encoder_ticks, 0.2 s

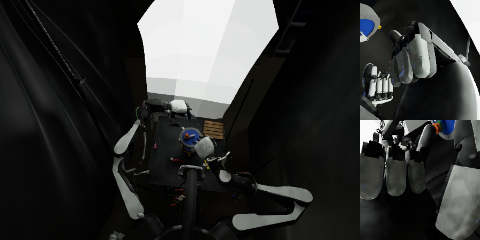R joints -9 -50 17 -103 -43 -3, 379 -76 215, 31 22 -92, -69 -62 -38, 32, tips 38 101 69, 41 43 74, 22 74 4, 36 74 -10, 49 73 -28. L joints 0 -83 119 -78 61 140, 539 61 196, -42 -45 -79, 58 -80 15, 61, tips 22 -114 86, 21 -27 88, 23 -73 23, 40 -70 13, 57 -68 2. Camera -108 38 1168, 56 4 -83, 11 -99 3
1944,1485,2245,881,1558,2013,32,38,101,69,41,43,74,22,74,4,36,74,-10,49,73,-28,2047,1106,3404,1157,2742,3642,61,22,-114,86,21,-27,88,23,-73,23,40,-70,13,57,-68,2

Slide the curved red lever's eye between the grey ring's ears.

1990,1196,2311,1086,1337,1900,29,38,101,69,41,42,74,22,74,4,36,74,-10,49,73,-28,2042,1116,3385,1127,2767,3697,70,22,-115,86,21,-26,88,23,-73,23,40,-70,12,57,-68,2
